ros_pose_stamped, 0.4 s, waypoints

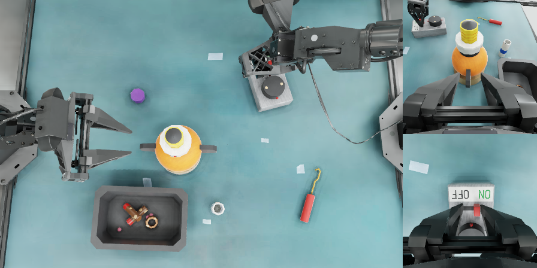R 161 -125 52, 26 9 -96, 26 -97 -2, 27. L -33 167 144, 0 -89 -45, -100 -2 4, 34. Camera -151 35 781, 20 -2 -98, 0 -100 2
right_pose: {position: {x: 0.1612, y: -0.1250, z: 0.0522}, orientation: {x: -0.982, y: -0.127, z: -0.138, w: 0.029}}
right_gripper: {position: 0.0269}
left_pose: {position: {x: -0.0333, y: 0.1673, z: 0.1441}, orientation: {x: 0.615, y: -0.588, z: 0.364, w: 0.380}}
left_gripper: {position: 0.0335}

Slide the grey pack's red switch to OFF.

right_pose: {position: {x: 0.1544, y: -0.1109, z: 0.0448}, orientation: {x: -0.983, y: -0.129, z: -0.130, w: 0.017}}
right_gripper: {position: 0.0261}
left_gripper: {position: 0.0337}
